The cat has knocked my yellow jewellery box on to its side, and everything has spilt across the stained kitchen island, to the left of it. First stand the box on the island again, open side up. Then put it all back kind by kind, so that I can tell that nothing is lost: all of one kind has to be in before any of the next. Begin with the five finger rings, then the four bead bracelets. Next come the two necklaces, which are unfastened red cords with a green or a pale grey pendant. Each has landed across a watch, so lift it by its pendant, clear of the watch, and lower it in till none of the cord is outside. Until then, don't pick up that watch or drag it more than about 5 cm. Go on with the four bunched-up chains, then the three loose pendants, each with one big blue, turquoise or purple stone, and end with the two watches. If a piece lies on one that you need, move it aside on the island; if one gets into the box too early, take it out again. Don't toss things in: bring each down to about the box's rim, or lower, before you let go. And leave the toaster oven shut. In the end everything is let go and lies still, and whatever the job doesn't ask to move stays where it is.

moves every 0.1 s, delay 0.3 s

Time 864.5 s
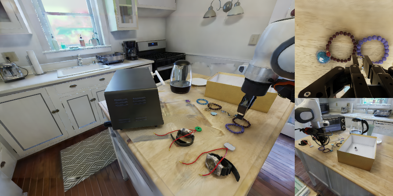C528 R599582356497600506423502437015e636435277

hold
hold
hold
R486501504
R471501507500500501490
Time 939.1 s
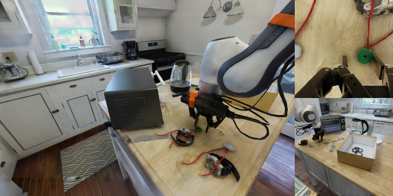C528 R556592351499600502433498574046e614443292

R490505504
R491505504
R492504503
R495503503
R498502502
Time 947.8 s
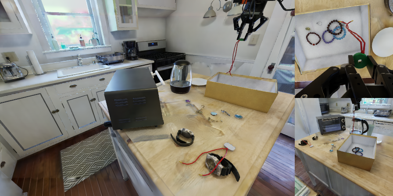C528 R625509424501598518438486578027e636439293

R517534522499498502490
R511541518500498502490
R504546512500498502490
R500535507500497503490
R500536502500497503490
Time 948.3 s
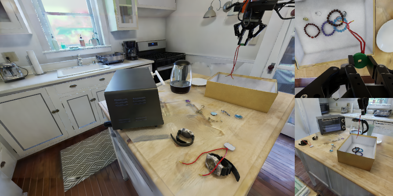C528 R632517432502599516439489578027e634442301

R500537499501498503490
R501543497501498504490
R500534496501498504490
R502536494501498503490
R504537492501498503490
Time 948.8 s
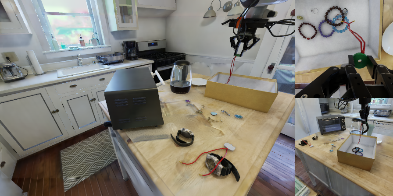C528 R633532435503599515439490578027e632445307

R506542489501498503490
R505534490501498504490
R508534487501498503490
R511534484501498503490
R513538481501498503490
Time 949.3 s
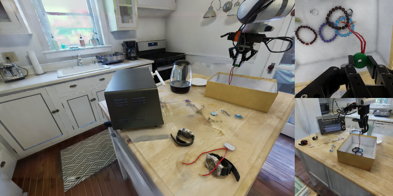C528 R635547434503599515439490579027e631447309

R510530484501498503490
R511531483501498503490
R512532481501498503490
R514534480501498503490
R512528482501498503490
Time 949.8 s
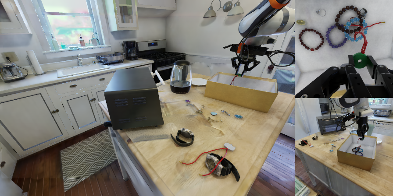C528 R640560429504599515439490579027e631448310

R511525484500498503490
R508521486500498503490
R507519487500498503490
R506517489500498502490
R506515490
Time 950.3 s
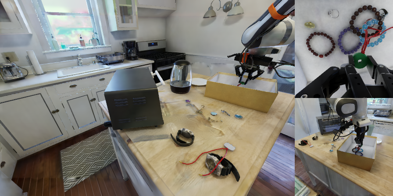C528 R646572423503599514439491579027e631449312

R504512492
R504510493501498503490
R503509493501498503490
R504508493501498503490
R504508493
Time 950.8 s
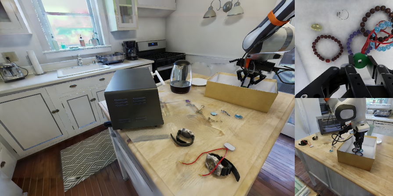C528 R648577421503599513439492579027e631450313

R502506494
R501504495501499502523
R500502496501499502523
R500501497501499502523
R500501497501499502514
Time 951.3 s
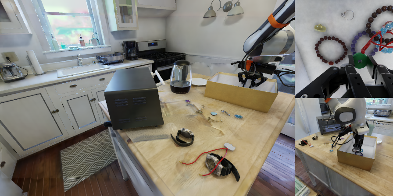C528 R649580419503599513439492579027e632450314

R500501497501499502505
R500500497
R500500497
R500499498
R500498498
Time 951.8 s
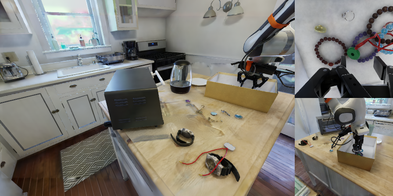C528 R649580419502599513439491579050e632450314

R499497499
R499497499
R499497499
R499498499
R499499499
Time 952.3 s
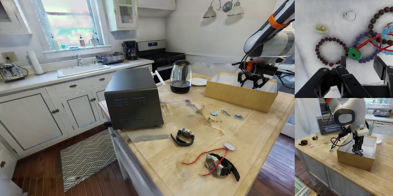C528 R649581419501599513438490578050e632450314

hold
hold
hold
R497477497501500500500
R495453494502500500500
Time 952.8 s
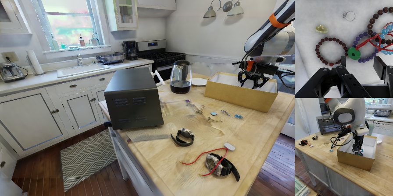C528 R649580419501599514438490578050e632449313

R485438482
R478432468
R471449457499502500500
R469469451499503501500
R470486450498503500500
R480496461498503499500
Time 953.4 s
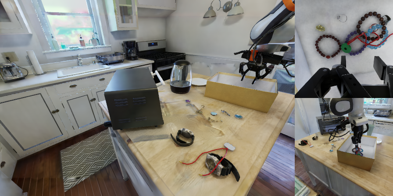C528 R645564417500599517437487576050e635443303

R480500464498503499500
R479501465499503499500
R475501463500503499500
R479500471500503499500
R477500470501503500500
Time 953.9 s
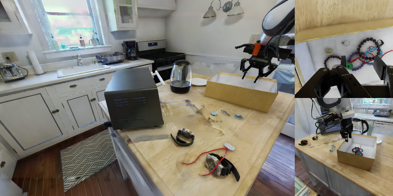C528 R634558402498599516438486577050e640437288

R476501470501503500500
R473503466501503500500
R479503473501503500500
R478504472501503500500
R477505471501503500500
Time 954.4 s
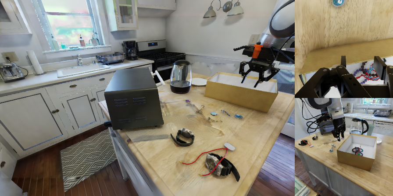C528 R624559390497599514438487578050e644436280

R473507468501503500500
R478506474501503500500
R477506473501503500500
R477506472501503500500
R473507469501503500500
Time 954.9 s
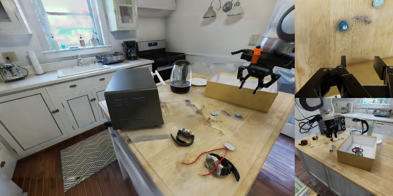C528 R615562378495599514439486578050e646435273

R478506475502503500500
R477506474501503500500
R476506473501503500500
R472507469501503501500
R477505476501503501500
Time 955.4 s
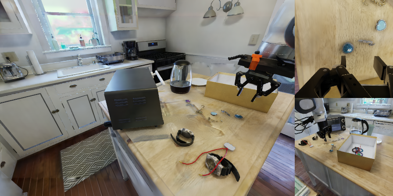C528 R605565367494599513440486578050e647435268

R476506474501503501500
R474506472500504501500
R469508468500504502500
R474506474500503502500
R473506473499504503500
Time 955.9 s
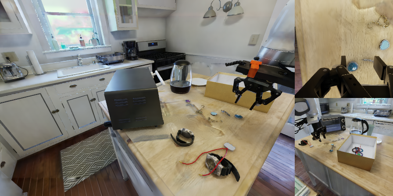C528 R597568356493599513440485579050e648435265

R471506471499504503500
R467507467499504503500
R472506473499504502500
R472508472499504502500
R471510472498504503500
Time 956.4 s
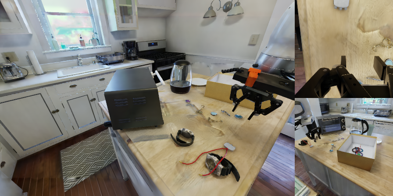C528 R587571344492599513441485579050e648435263

R467514468498504503500
R472512474498503502500
R477523480496503499500
R482530486495503497500
R484535490494504496500
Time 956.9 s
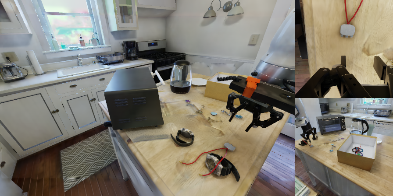C528 R579574334490599512442484580050e646435263

R483534492494504495500
R483528495494504496500
R483523499495503497500
R485520501496503497500
R487515503497503498500
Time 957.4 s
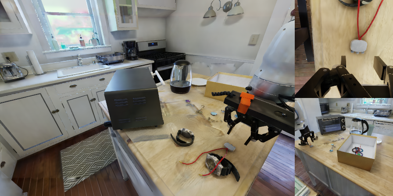C528 R576583327493600507441490580050e639435268

R488513503497503498500
R489512503498503498500
R489512502498503498500
R490512502498503498500
R490511502498503498500
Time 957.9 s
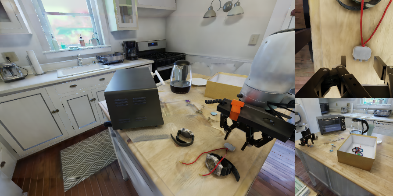C528 R575588327497600504441495581050e632435275

R490511503498503498500
R490510503498503498500
R490510503498503498500
R491509503498503498500
R491508503498503498500
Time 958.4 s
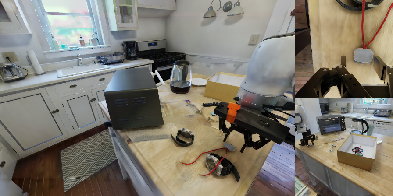C528 R575591327498600502441498581050e630436277

R491507502499503498500
R492506502499503499500
R492505502
R492504502
R492504502
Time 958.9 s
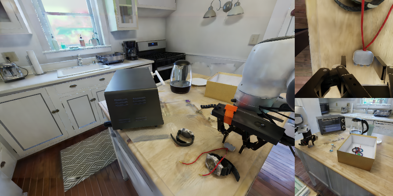C528 R574592327499600501441499581050e628437279

R493504502
R495503501
R497502501
hold
hold
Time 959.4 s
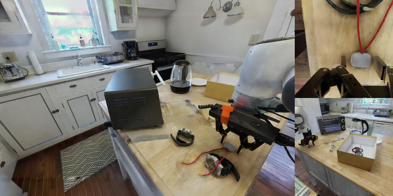C528 R573593327499600501443499582050e627437280

R502499500
R503499500
R503499500
R503499500
R502499500
R502499499
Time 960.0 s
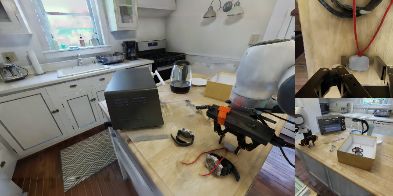C528 R572593327500600500444500583050e625437281

R502499499
R502499499
R502499499500499499460
R502499499500499500460
R500500500500500500460
R500500500500500500464
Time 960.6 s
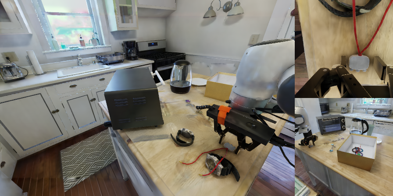C528 R572593327500600500444500583049e625437281

R500500500500500500467
R500500500500500500467
R500500500500500500467
hold
hold
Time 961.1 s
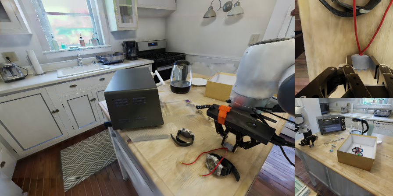C528 R572593327500600500443500583033e627437280

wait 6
R500476500505500505490
R499452501509500511490
R500429500510500512490
R502415498510500511490
R504410495506500508490
R505409493504500505490
R504411493502500504490
R502413495501500503490
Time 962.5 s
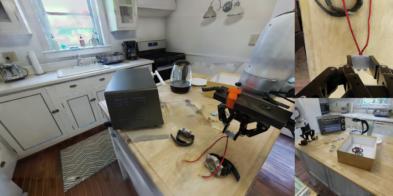C528 R571576329492599508444489582033e640435267

R500414497
R498415498
R497417499
R497417500
R496442501
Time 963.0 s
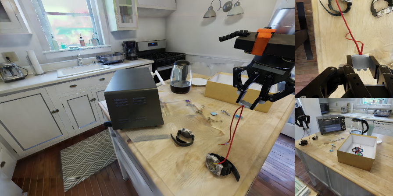C528 R572544328490599511444486582033e663441246

R496466502
R496488502
R496498502
R496500503
R495499503
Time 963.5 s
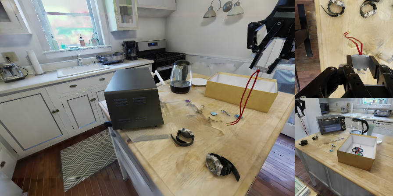C528 R573521327489599512444484581033e670445239

R495499502
R496499501
R497499500
hold
hold
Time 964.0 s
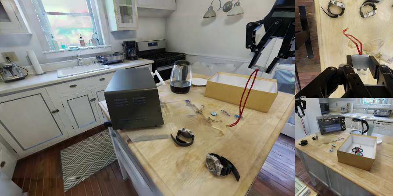C528 R572521328488599510445485582033e668445239

hold
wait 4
R511498511501498500490
R521495522502496499490
R530493532503495498490
R529493529503496498490
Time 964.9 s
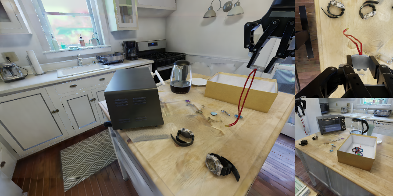C528 R571520328489599510444485582033e667444240

R530493531503495497490
R531493532503495497490
R534492537503494496490
R529494531503495496490
R529495533502495496490
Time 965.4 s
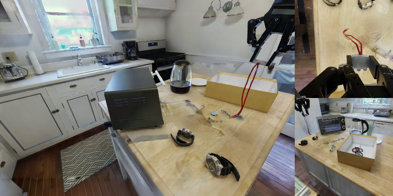C528 R579518337488599511440484578033e666444239

R530495535502494495490
R533495539502494495490
R527496533502495495490
R528496534502495495490
R529496535502494495490
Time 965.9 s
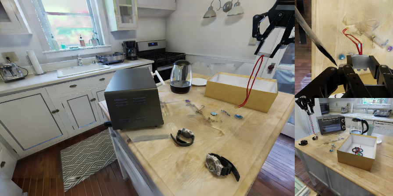C528 R590515348489599513435483574033e666443240

R533495539502494495490
R528496533501495495490
R529496534501495495490
R530496536501494494490
R534495540502494494490
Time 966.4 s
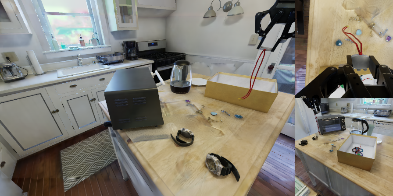C528 R601513360491599514429484569033e664441244

R529497534501495495490
R529498535501495495490
R530498536501494494490
R534497540501493494490
R529498534501495494490
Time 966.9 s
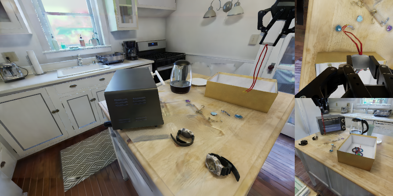C528 R611510371492599515425484564033e661439250

R530499536501495494490
R531500537501494494490
R534500541501494494490
R529501535501495494490
R530502537501495494490
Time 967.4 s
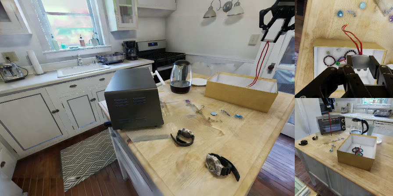C528 R619509381494599515421486559033e659438256

R530503538501494494490
R533503542501494494490
R527503536501495495490
R527503538501495496490
R527503540501494496490
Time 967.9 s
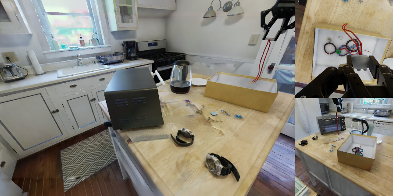C528 R630508392496599516416488553033e655436263

R529502544501494497490
R524503539501495497490
R524509539501495497490
R525516540501495496490
R528521542501494496490
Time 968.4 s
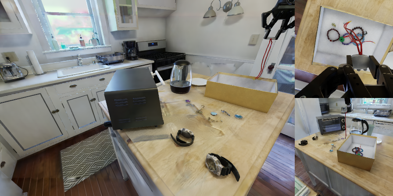C528 R641508403498599515412491547033e651436273

R522518535501496496490
R516527529501495496490
R510535523502495496490
R508544519502494497490
R506538514502495498490
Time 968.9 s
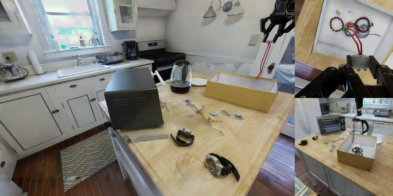C528 R650513413499599514409493541033e645436283

R505541509502495498490
R503543507502495498490
R501548505502494498490
R501541504502495498490
R498542506502495498490
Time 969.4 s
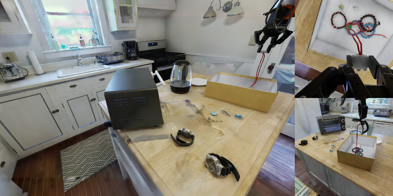C528 R652526417500599514407495535033e641438291

R495543508503494499490
R493547510503494499490
R494540509503495498490
R491540511502495498490
R486540514502494498490
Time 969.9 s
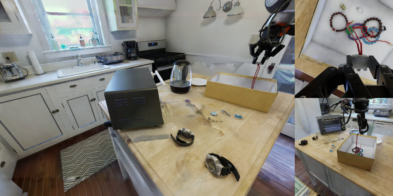C528 R650543418499599514404495528033e638440297

R483542517503493498490
R487535515503494498490
R486536517502496498490
R485536519502497498490
R483537522502497499490
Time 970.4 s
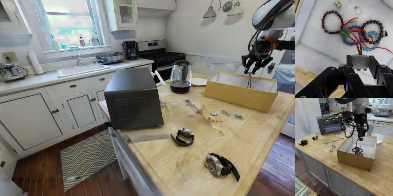C528 R646556421499599514403496523033e633444303

R485532521503497498490
R487529521502498498490
R490525519
R491521518
R492518517502499499490
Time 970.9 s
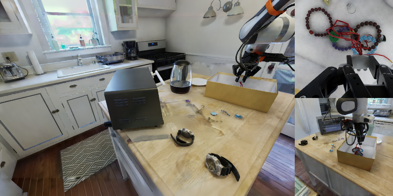C528 R640569425498599514402496519033e629449312

R493516515
R495513514
R496511513
R496510512502499498490
R496509511
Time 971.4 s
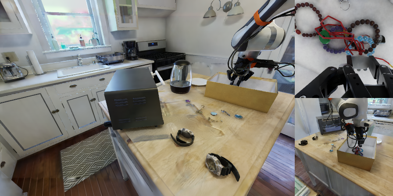C528 R636576428498599512402496519033e626454317

R495509511
R496507510
R497505509502500499514
R499503508502500499512
R499502507502500499512
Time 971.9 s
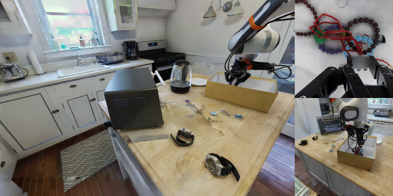C528 R634579430498599512402496518033e625456320

R499501506502500499505
R499501505
R499501505
R500501503
R500501502
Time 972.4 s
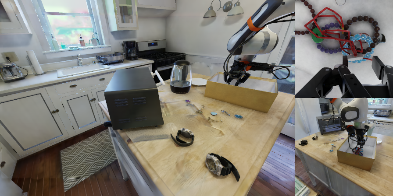C528 R634580431498599512402496518045e624457321

hold
hold
hold
hold
hold
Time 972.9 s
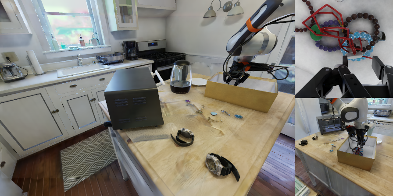C528 R634580432499599514402497518045e624457321

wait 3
R497479498501498500500
R494459497503496499500
R490449495503488498500
R487446489501481497500
R483454482499475497500
R480462477498472496500
R475473474498470496485
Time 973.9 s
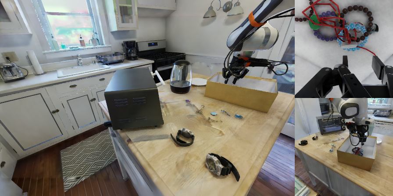C528 R632572434499598518401497512045e625454318

R470481472498470496485
R466489470498469496489
R465493470498469495500
R466496470498469495500
R466497471498470495500
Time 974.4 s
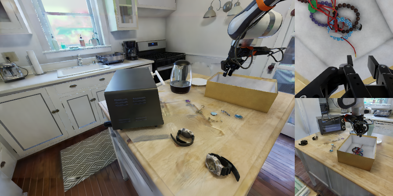C528 R622560432498598519402501481031e626449311

R467498472499470496500
R467498473499469496500
R468499474499469496500
R468500475500469495500
R468502476500469495500
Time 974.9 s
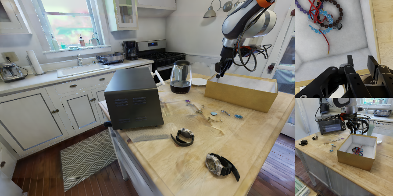C528 R605559425496599516417506445030e625447307

R468504477501470496500
R469506478501470496500
R470508478502470496500
R471510479502469495500
R471512480502469495500
